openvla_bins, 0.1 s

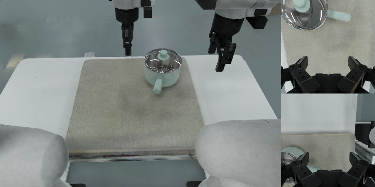R 232 -104 663, -1 70 72, 2 72 -70, 85. L -43 -171 772, 0 69 72, 0 72 -69, 85. Camera 722, -1 -68 -74

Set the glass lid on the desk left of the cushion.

128 128 128 128 128 128 255 133 126 131 128 128 128 255
